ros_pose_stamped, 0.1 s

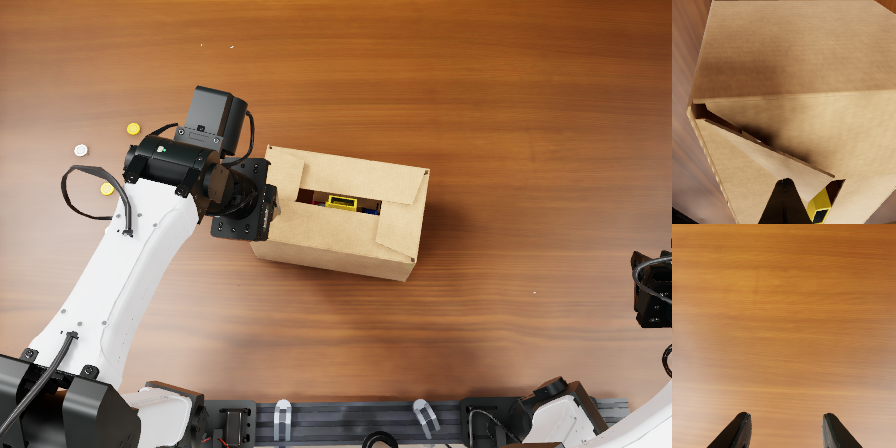R 199 -374 191, 77 2 -64, 1 -100 -1, 35. L 281 119 160, 12 -37 -92, 97 -14 18, 0. Camera 29 37 896, 30 -1 -95, -1 -100 0
right_pose: {position: {x: 0.1986, y: -0.3736, z: 0.1909}, orientation: {x: -0.906, y: -0.004, z: -0.422, w: 0.008}}
right_gripper: {position: 0.0353}
left_pose: {position: {x: 0.2813, y: 0.1190, z: 0.1597}, orientation: {x: 0.751, y: 0.630, z: -0.075, w: 0.184}}
left_gripper: {position: 0.0000}

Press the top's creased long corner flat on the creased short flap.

right_pose: {position: {x: 0.1985, y: -0.3738, z: 0.1909}, orientation: {x: -0.907, y: -0.004, z: -0.422, w: 0.008}}
right_gripper: {position: 0.0357}
left_pose: {position: {x: 0.2917, y: 0.1229, z: 0.1552}, orientation: {x: 0.751, y: 0.629, z: -0.074, w: 0.186}}
